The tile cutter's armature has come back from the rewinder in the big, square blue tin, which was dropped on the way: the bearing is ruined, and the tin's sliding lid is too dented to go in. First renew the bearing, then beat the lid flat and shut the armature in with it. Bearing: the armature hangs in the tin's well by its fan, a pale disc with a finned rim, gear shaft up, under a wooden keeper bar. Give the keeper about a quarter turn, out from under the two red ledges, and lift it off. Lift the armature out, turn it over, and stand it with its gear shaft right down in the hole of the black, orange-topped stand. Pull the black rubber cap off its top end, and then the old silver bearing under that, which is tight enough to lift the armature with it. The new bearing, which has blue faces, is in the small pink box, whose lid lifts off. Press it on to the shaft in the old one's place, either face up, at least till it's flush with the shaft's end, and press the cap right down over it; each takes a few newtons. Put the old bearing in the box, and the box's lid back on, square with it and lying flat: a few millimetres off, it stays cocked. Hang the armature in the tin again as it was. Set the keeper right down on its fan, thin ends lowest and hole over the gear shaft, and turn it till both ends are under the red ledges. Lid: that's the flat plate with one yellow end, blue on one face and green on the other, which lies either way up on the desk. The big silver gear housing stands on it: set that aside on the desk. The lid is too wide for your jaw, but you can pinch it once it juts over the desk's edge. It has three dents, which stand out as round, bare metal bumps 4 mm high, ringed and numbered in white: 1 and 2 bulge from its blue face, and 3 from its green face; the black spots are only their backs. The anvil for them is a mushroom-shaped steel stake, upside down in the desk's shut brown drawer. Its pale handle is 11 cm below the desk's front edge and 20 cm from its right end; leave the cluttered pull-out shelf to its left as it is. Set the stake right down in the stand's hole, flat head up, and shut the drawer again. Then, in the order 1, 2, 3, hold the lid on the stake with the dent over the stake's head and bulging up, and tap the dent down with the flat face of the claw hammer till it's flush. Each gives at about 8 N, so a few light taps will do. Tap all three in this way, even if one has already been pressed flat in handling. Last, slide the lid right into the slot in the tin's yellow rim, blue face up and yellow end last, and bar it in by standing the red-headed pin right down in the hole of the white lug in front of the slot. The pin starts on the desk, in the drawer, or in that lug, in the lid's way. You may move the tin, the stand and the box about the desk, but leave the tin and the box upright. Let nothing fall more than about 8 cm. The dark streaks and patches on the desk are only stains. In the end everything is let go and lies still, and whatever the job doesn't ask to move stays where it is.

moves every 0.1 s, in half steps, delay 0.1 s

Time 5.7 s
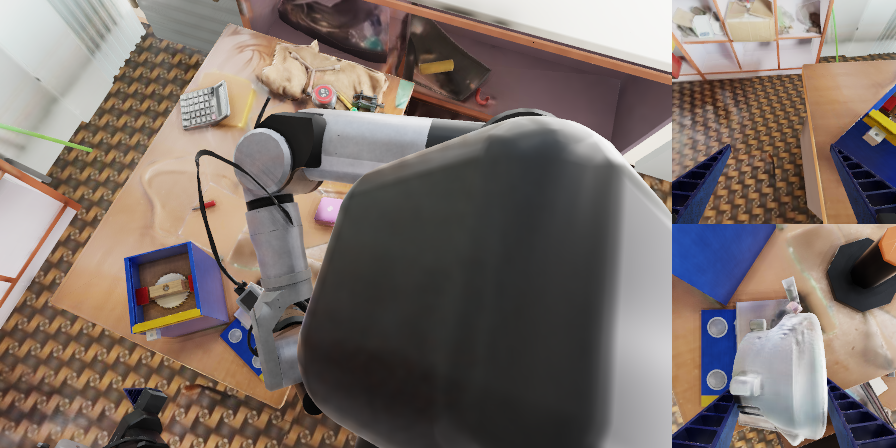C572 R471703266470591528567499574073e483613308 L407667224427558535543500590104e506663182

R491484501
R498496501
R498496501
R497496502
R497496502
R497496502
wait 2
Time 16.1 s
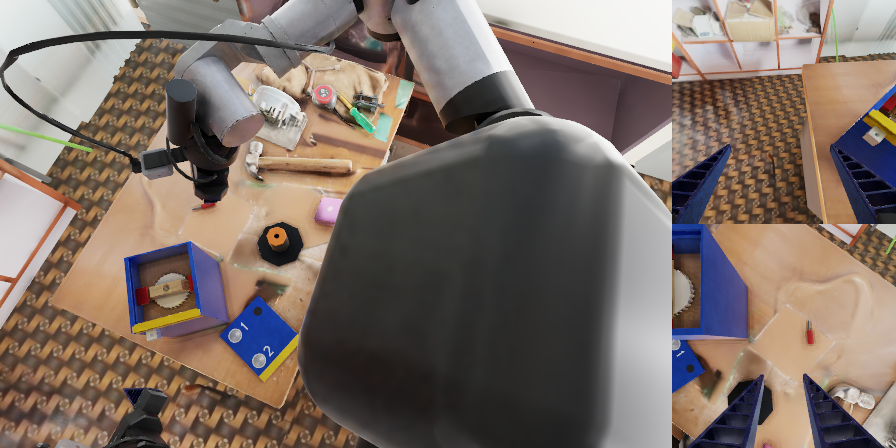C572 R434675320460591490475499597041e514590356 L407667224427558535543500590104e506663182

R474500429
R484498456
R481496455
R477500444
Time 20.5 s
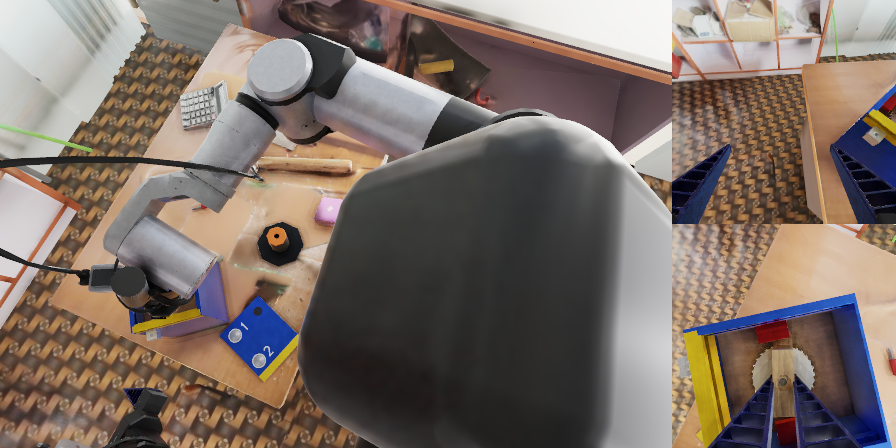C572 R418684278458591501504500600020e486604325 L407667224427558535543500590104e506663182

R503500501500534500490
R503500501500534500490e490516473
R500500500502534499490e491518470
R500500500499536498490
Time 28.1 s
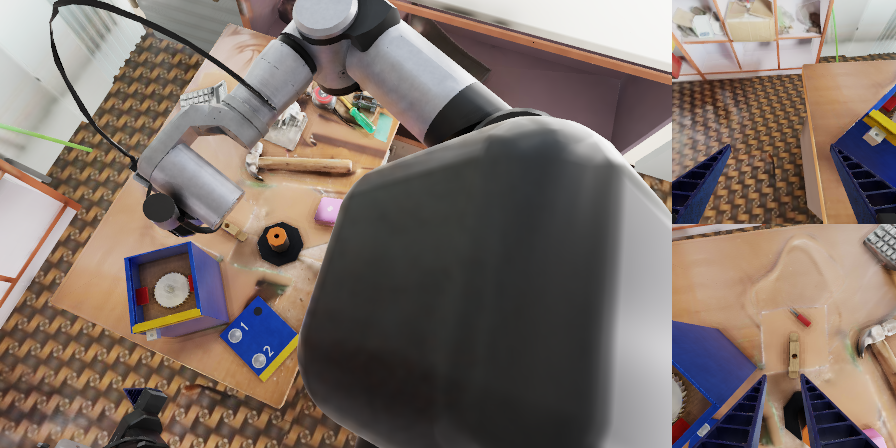C572 R431677312463591520546499589034e499600344 L407667224427558535543500590104e506663182

R484476451499482498500
R479486452499480498500
R476496442499476498500
R477498441499476498500
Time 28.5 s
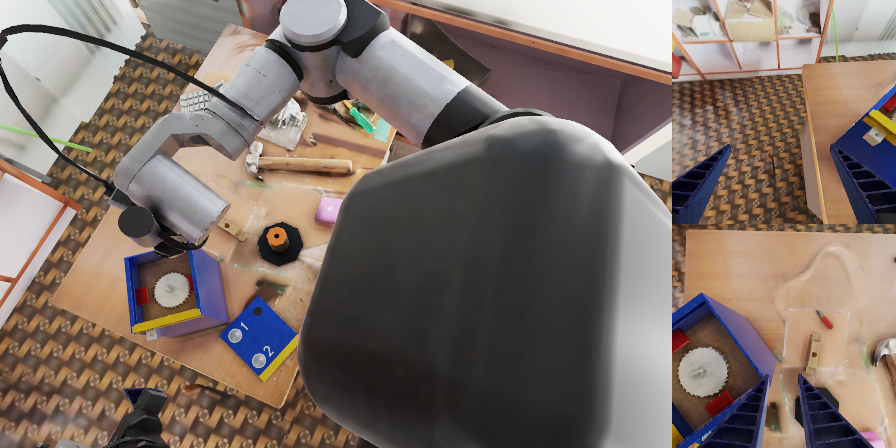C572 R427674300462592513530499595031e494599338 L407667224427558535543500590104e506663182

R478502443499476498500
R478504443499476498500
R482504448499478498500
R489502471499488498500
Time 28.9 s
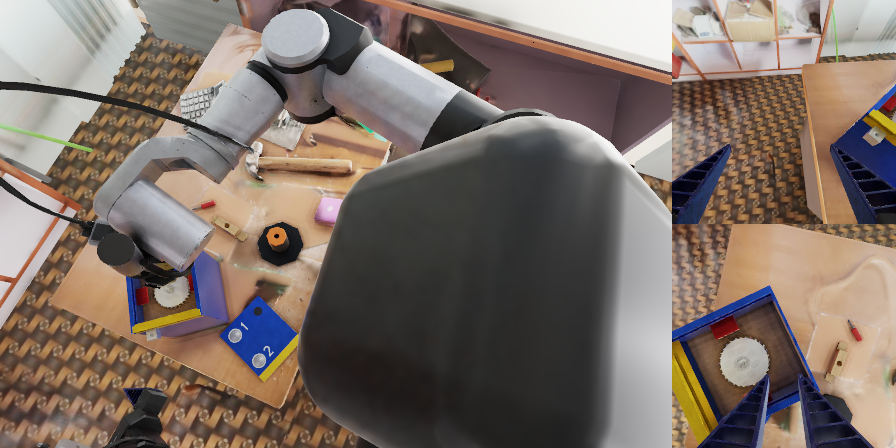C572 R423674288461592505512500599031e490600332 L407667224427558535543500590104e506663182

R491502478499492498500e491514482
R489502474500490500500e490514480
R489502471499490498500
R492502479499490498500
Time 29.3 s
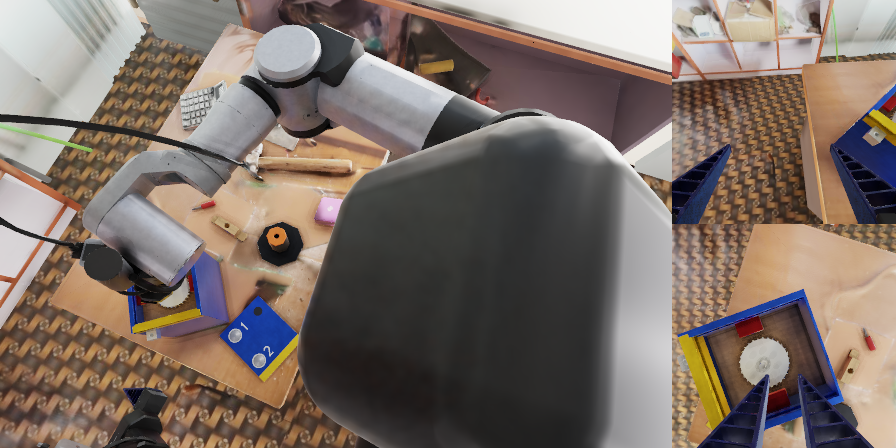C572 R421675283462593503505499600031e488601328 L407667224427558535543500590104e506663182

R492500484500492500500
R493500485
R493498485500496500500
R495500489499494498500
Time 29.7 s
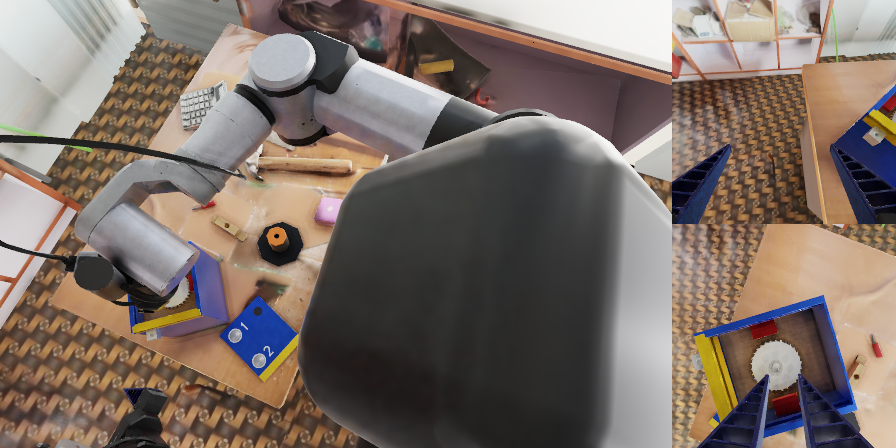C572 R419675280462593501500499600031e486602326 L407667224427558535543500590104e506663182

R495500489499494498500
R495500489
R496500493
hold
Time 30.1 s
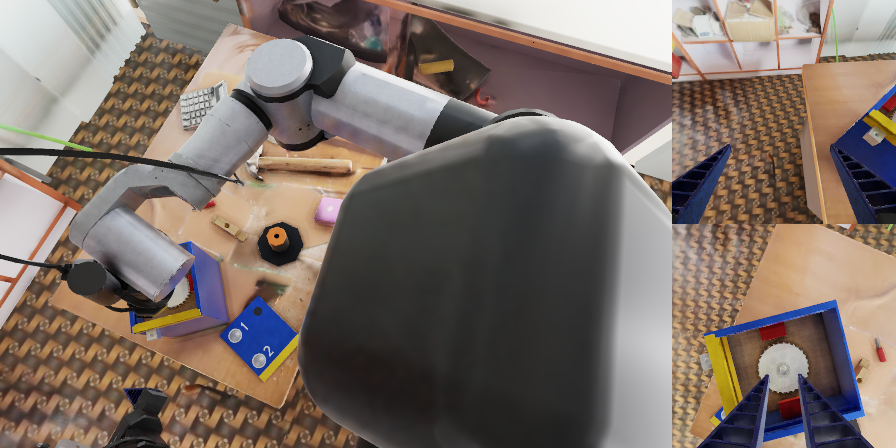C572 R419675278463593499497500600031e486602324 L407667224427558535543500590104e506663182

hold
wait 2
R503518501
R503536501
R506542501 Le490492461
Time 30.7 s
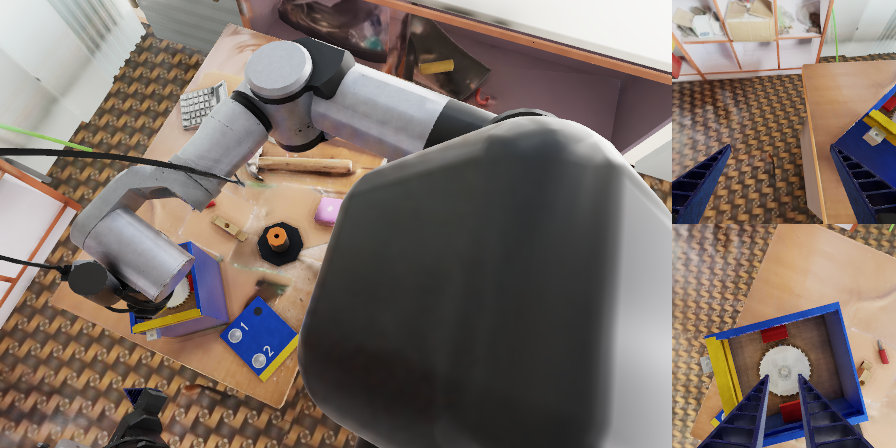C572 R419678278463593499497500600031e486603324 L407667224427558535543500590104e506663181

R504534502 Le487490449
R502530503
R502530503
R501518502 Le489490464
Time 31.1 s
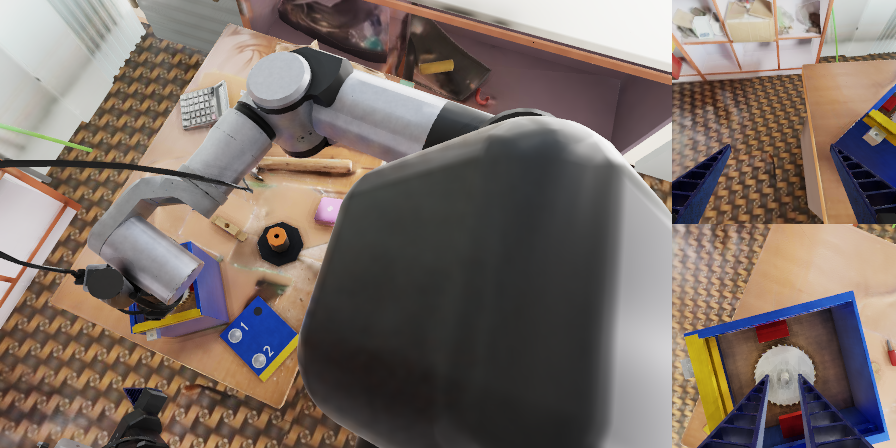C572 R419684278463593499497500600031e486606324 L407667224427558535544501590104e505661176

R501506502 Le489490464
R499502503500500500470 L500502500466528517500
R499502503500500500470 L501500502431554534500
R497480502500500500485 L502502499421562535500
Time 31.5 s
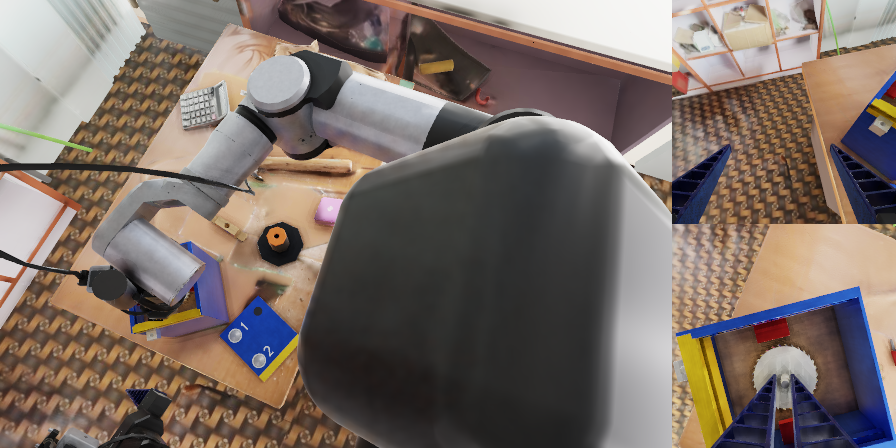C572 R419685278463593499497500600010e486606323 L407667224426558535558529576104e501658167

R494460499500500500492 L504502502421562535500
R492438498501500502492 L502500503422562537500
R492428498499500503492 L505502504422564537500
R492424498 L503502501422562537500
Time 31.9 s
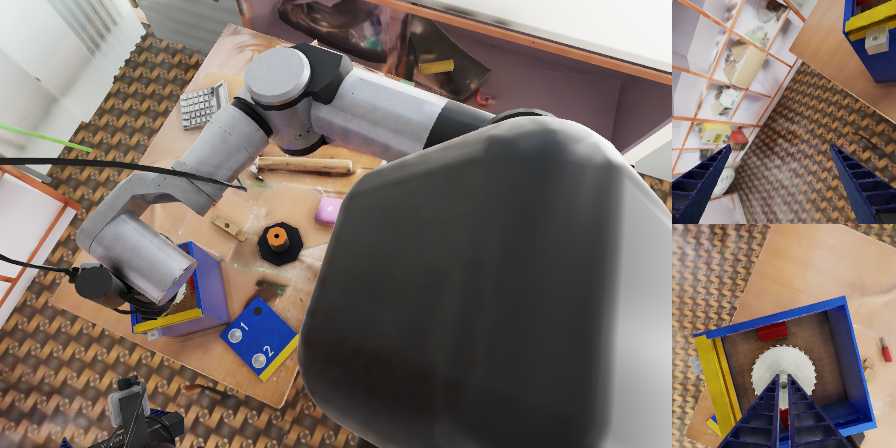C572 R419674278464593499497500600010e485601324 L407667224426558535562578502104e492645150

R492424498 L503504501421562535500
R492424498e497476499 L503504501422562534500
R492424498e499478498 L503504498422562537500
R493424497 L504506495434552530500e449402464
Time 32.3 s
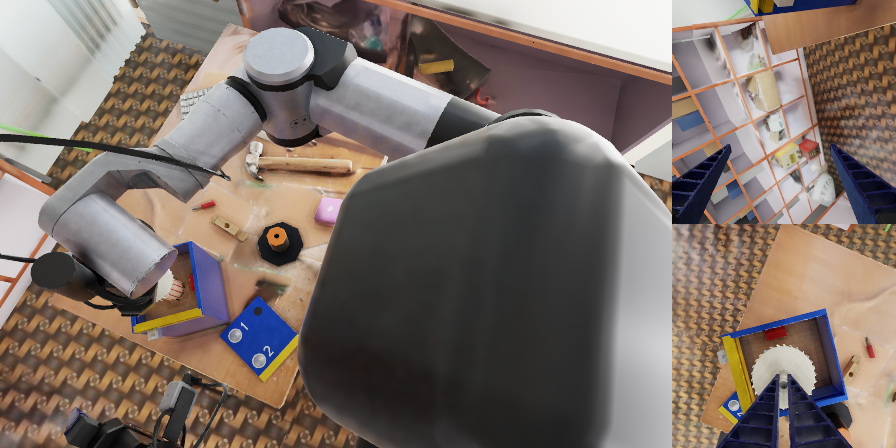C572 R419662278464593500497499600010e485596324 L407667224426557535529574440104e485632142

R493420497 L504506495446542522500e451406474
R492424503 L500502493450538522500
R494446501 L503506493470524512500
R496456500 L501506490476518510500
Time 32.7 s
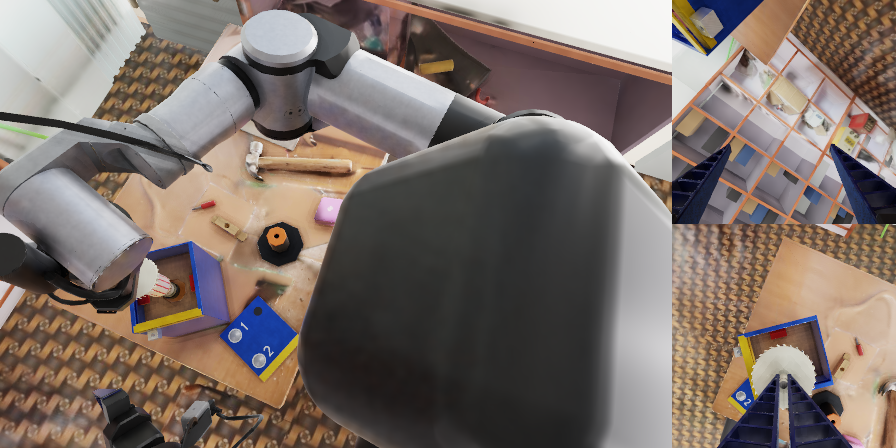C572 R418649278463593499497500600010e484590323 L407667225427558536500553415104e476618138

R496458500 L500506488470520512500
R493458500 L499506487471518511500e465430505
R496464500 L499504487478514509500
R496470500 L499506484483510506500
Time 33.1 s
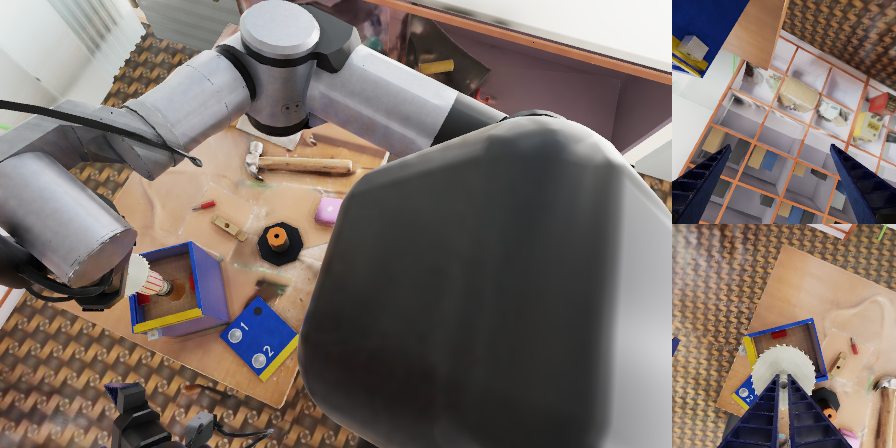C572 R418643277464593499497500600010e484587322 L408667226427557536483537408104e471608139

R496474500 L498504482484508505500
R496478500 L496502482486506504500
R497478499e504474502 L496504482489504505500
R497478499e506472501 L496504482489504505500
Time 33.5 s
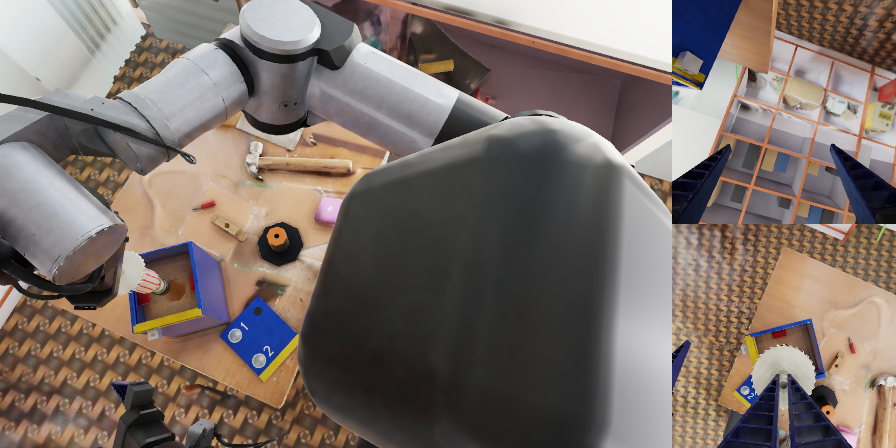C572 R418640277464593499497500600010e484585321 L408667227427557537476528407104e468602141

R495480503 L496506479488504503500
R495486503 L494502480490502504500
R497490502 L496502479
R498492501 L495504477e501480497
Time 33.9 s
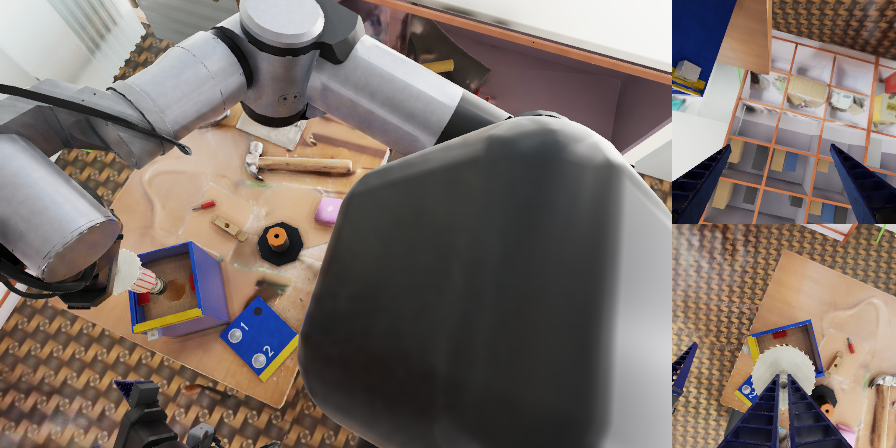C572 R418638277464593499497500600010e485582321 L408667227427557537471523407104e466600142

R498492501 L493504478e501482497
R498492501 L494502480
R498494501 L495502477
L498504485
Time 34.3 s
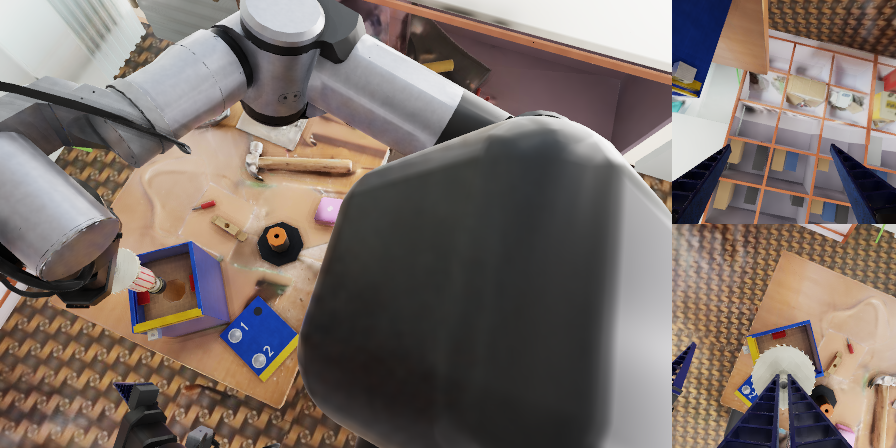C572 R418637278463593499497500600010e485582321 L407667225426557535472521406104e466598142

L500504493
L500502496
hold
hold
